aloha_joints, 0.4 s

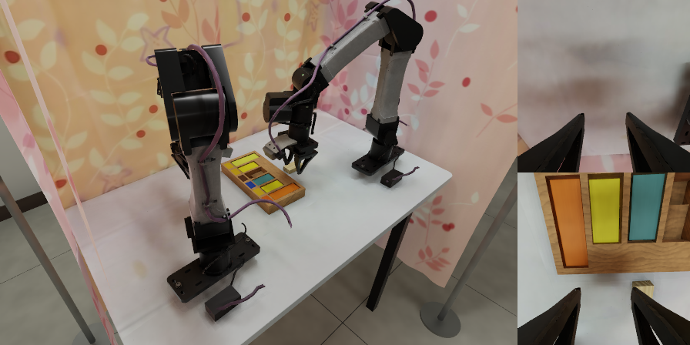R joints 65 93 56 -48 -2 -19, 118 -47 72, 1 9 -100, 99 -11 0, 50. L joints -23 77 53 -68 -1 72, 189 231 119, -3 2 -100, -100 8 3, 42. Camera -397 533 608, 61 -53 -59, -66 -75 0
[-0.402, 1.352, 0.931, -1.180, -0.012, 1.248, 0.47, 1.127, 1.626, 0.977, -0.834, -0.036, -0.328, 0.55]

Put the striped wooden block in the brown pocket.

[-0.402, 1.352, 0.931, -1.180, -0.012, 1.248, 0.48, 0.879, 1.479, 0.850, -0.812, -0.093, -0.594, 0.55]
